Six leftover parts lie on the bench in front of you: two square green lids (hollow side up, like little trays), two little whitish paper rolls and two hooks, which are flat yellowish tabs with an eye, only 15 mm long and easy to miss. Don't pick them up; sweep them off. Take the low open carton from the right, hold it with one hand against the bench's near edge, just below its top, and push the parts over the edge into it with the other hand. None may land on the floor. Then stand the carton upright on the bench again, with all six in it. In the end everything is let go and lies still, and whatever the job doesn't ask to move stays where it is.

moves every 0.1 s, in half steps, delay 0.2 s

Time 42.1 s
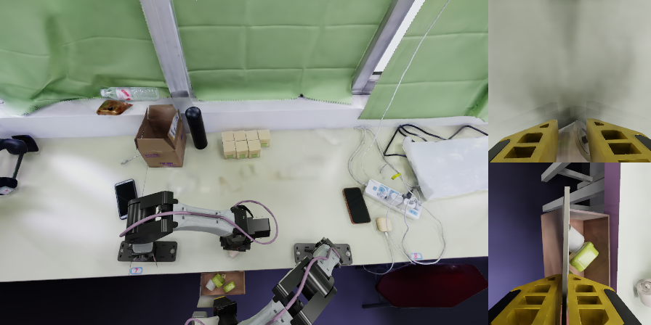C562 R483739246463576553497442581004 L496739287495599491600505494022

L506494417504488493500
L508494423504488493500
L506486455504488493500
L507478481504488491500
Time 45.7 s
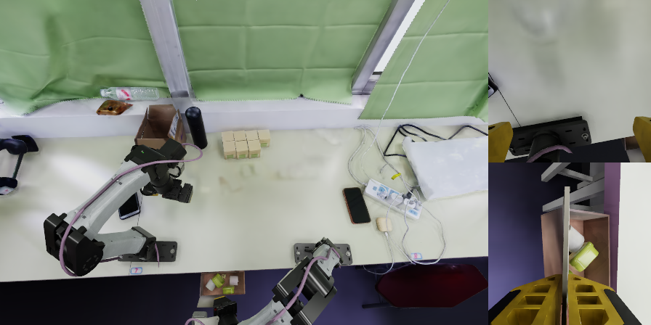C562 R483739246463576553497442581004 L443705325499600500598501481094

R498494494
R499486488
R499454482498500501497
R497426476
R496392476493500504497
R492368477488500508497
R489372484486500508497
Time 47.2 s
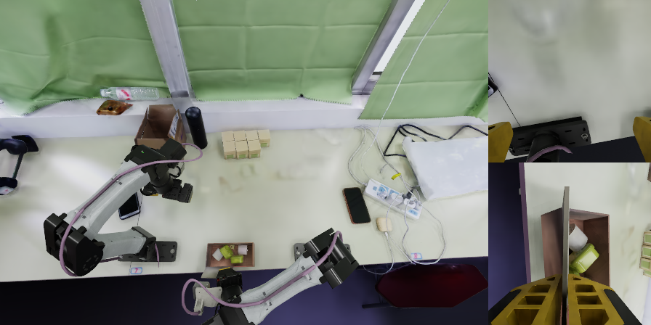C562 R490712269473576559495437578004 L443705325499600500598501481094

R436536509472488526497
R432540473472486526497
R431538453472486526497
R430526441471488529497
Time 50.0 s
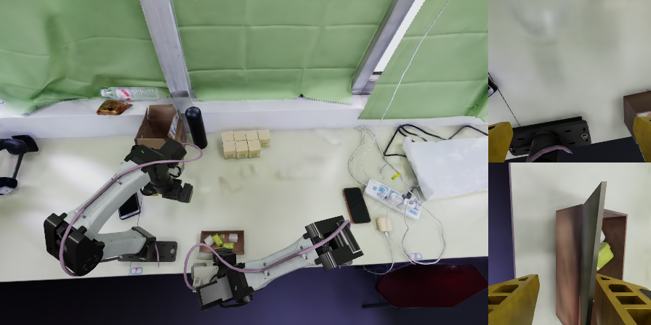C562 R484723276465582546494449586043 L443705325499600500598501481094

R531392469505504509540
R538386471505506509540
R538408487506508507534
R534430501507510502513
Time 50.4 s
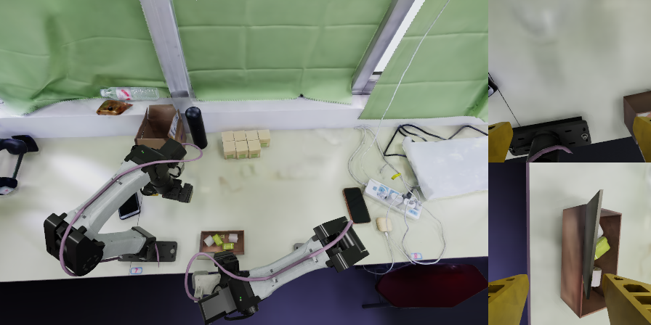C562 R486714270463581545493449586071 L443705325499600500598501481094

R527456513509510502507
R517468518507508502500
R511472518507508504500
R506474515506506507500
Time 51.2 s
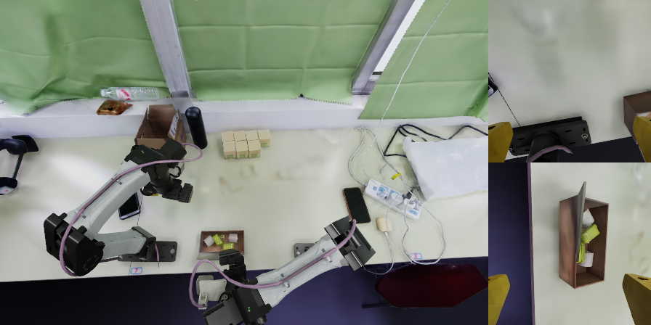C562 R491706267465581548495448585094 L443705325499600500598501481094

R502490506
R501496502
hold
hold
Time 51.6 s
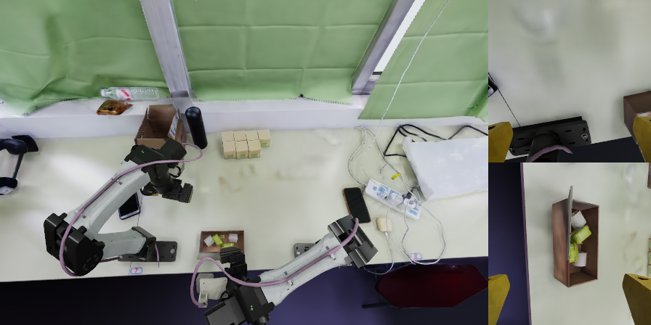C562 R491703268463579549497446584094 L443705325499600500598501481094

hold
hold
hold
hold
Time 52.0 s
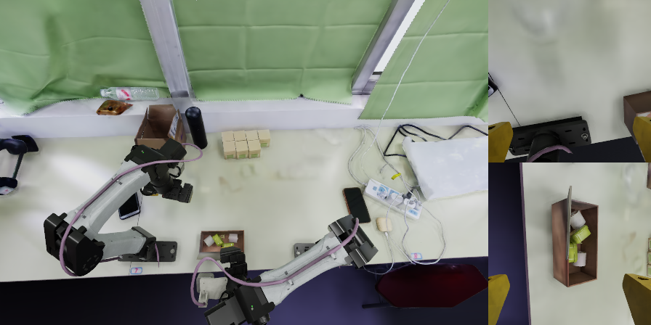C562 R491703268463579549497446584094 L443705325499600500598501481094

hold
hold
hold
hold
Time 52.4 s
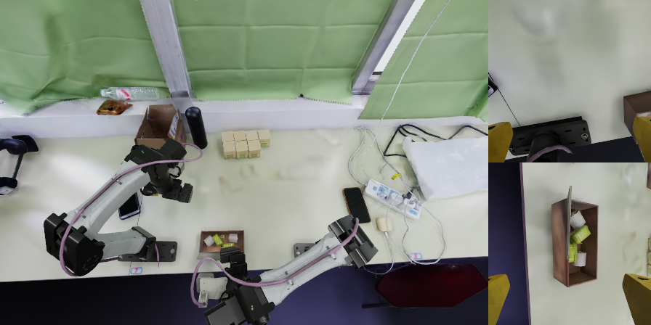C562 R491703268463579549497446584094 L443705325499600500598501481094

hold
hold
hold
hold
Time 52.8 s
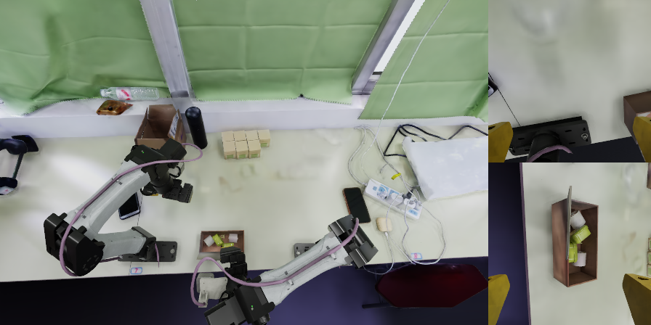C562 R491703268463579549497446584094 L443705325499600500598501481094

done
